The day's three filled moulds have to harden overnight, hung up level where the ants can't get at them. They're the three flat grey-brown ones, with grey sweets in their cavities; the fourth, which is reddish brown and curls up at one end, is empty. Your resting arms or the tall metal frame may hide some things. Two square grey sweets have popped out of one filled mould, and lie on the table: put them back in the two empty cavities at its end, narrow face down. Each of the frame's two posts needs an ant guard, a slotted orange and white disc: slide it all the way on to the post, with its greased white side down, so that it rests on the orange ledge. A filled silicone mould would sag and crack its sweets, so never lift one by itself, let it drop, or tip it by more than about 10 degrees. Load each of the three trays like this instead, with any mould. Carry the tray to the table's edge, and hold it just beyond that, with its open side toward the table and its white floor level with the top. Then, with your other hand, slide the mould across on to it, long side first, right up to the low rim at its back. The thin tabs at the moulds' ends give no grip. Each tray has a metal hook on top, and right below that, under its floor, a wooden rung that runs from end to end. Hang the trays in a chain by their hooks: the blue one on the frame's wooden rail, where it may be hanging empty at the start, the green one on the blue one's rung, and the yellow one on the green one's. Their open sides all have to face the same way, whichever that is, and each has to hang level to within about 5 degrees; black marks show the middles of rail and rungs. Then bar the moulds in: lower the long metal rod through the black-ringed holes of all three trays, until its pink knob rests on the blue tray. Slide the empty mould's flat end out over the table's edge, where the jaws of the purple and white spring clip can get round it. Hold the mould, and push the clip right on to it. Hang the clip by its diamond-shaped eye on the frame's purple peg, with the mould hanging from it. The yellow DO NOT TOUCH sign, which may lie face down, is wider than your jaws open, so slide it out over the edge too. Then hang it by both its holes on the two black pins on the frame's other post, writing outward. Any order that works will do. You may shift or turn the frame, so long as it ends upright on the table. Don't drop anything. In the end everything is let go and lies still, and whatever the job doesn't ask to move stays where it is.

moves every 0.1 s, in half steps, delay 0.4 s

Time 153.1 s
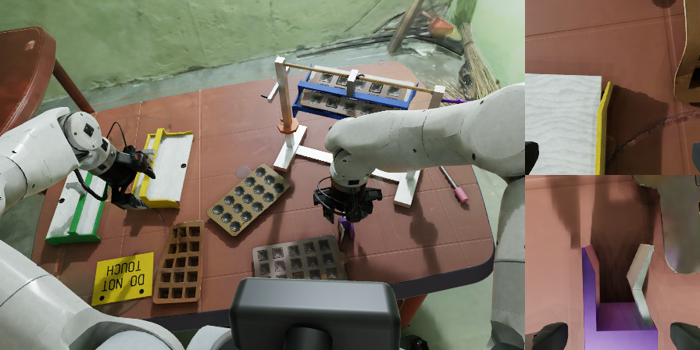C555 R522704353500600491400500499055e563587315 L402686370524597505497506400082e393584297

R498508500
R498506500
R500504500
hold
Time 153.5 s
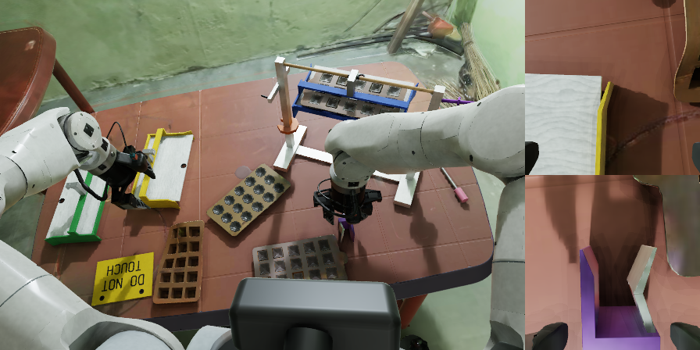C555 R521705353500600491400500499055e562588315 L402686370524597505497506400082e393584297

hold
hold
R500502500500500500460
R500502500500500500460
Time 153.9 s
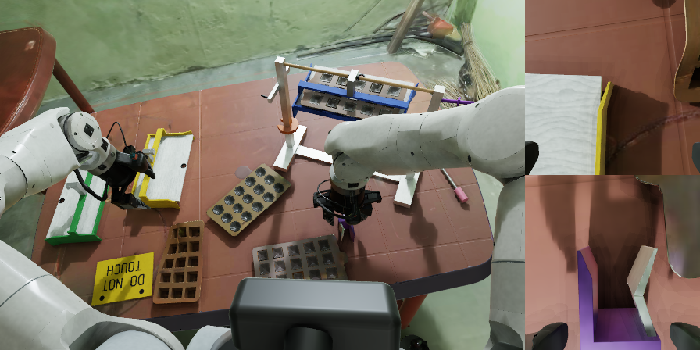C555 R521706353500600491400500499055e562589315 L402686370524597505497506400082e393584297

R500500500500502500460
R500500500500502500469
R500500500500500500469
R500500500500500500469
R500488500
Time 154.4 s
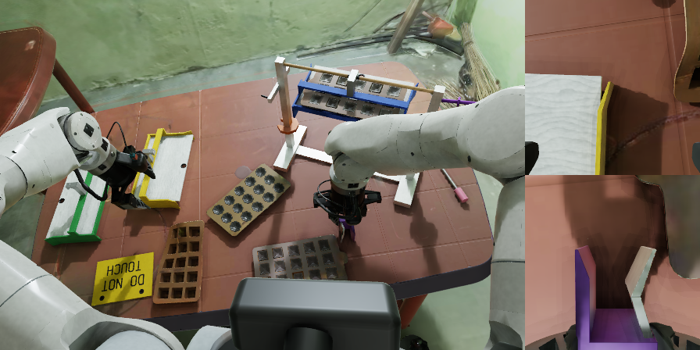C555 R521706352500600491400500499032e562589315 L402686370524597505497506400082e393584297

R500476500
R500468500
R498468500
R496466499
R496468499
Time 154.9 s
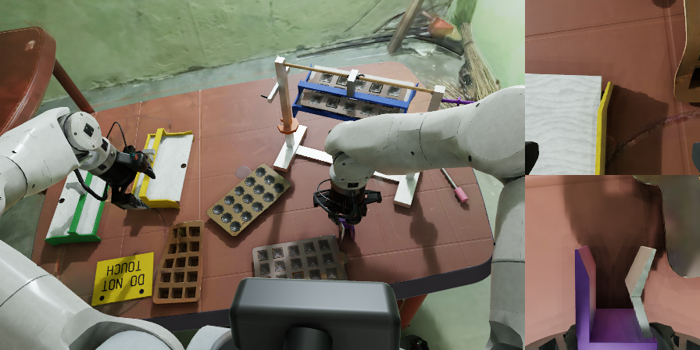C555 R522705353500600491400500499032e562588315 L402686370524597505497506400082e393584297

R496480501
R498492500
hold
hold
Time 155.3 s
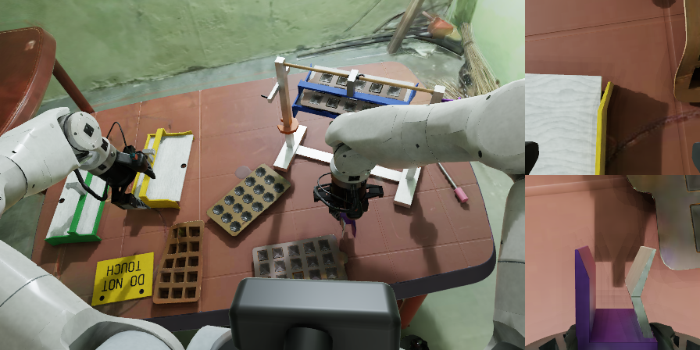C555 R522699353500600491400500500032e563584314 L402686370524597505497506400082e393584297

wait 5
R504500499500504500490e504498497
R519498503502518502490e515492493
R542494509505538505490e532484484
R567492512506556509490e548476475
R586490513506570509490e559472467
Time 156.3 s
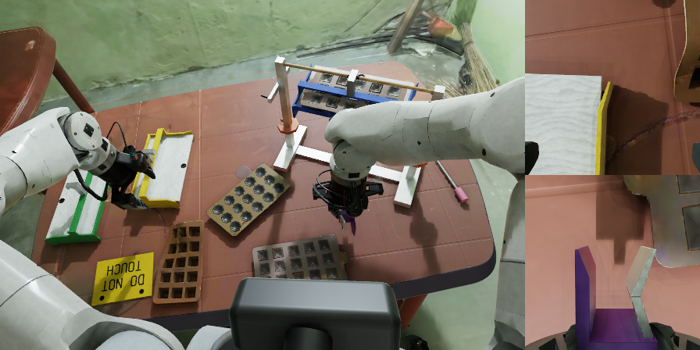C555 R521697353500600491400499500032e564583313 L402686370524597505497506400082e393584297

R603490510508580509490e567472457
R616490501508590509490e574472448
R626492487505596507490e574476440
R629498470503598504490e574482436
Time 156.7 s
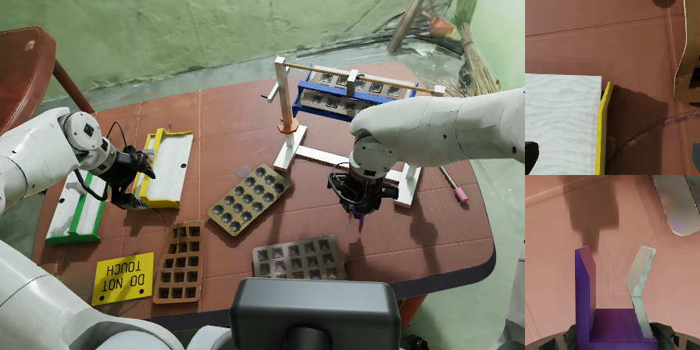C555 R530696354492600495405494531032e571580309 L402686370524597505497506400082e393584297

R625504451496598503490e571488432
R613510431492592503490e565494431
R595516420488582502490e557500435
R571518412486572501490e546504443
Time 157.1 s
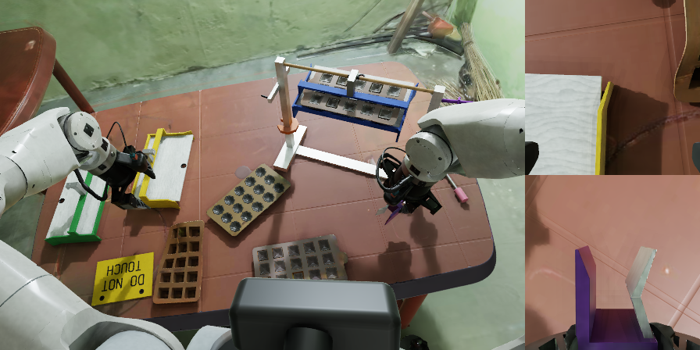C555 R553694354487599508446486583032e586575298 L402686370524597505497506400082e393584297

R550518420486558501490e536506451
R531514433486542503490e526508463
R517508458492524501490e516506479
R507504484498508498490e506502491
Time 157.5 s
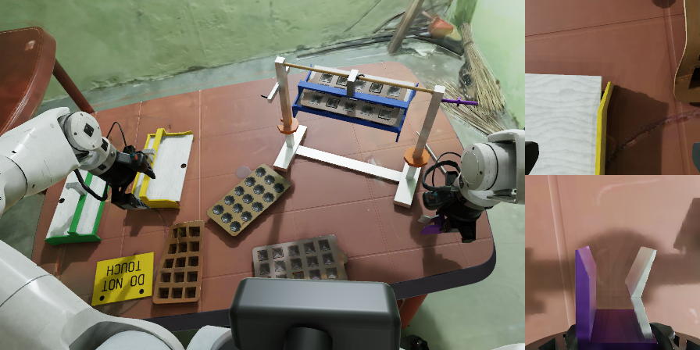C555 R575696340491599509508491599032e598574285 L402686370524597505497506400082e393584297

R503502495
hold
hold
hold
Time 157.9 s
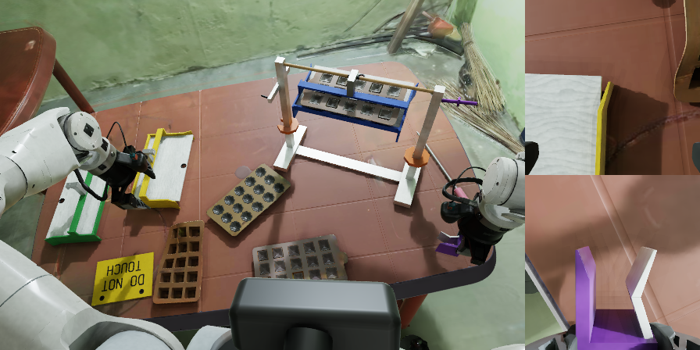C555 R580698329491600504533499594032e603575279 L402686370524597505497506400082e393584297

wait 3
R502512500
R500524500
R500530502500498502490
R500528502
R502516502
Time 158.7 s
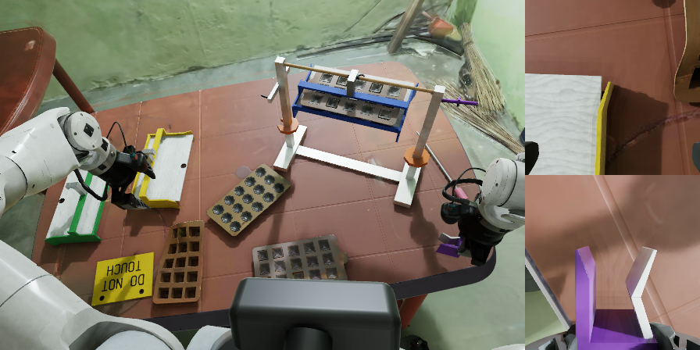C555 R580699328492600504533499594032e604575279 L402686370524597505497506400082e393584297

R500508502
R501506504
R501508504
R501506504
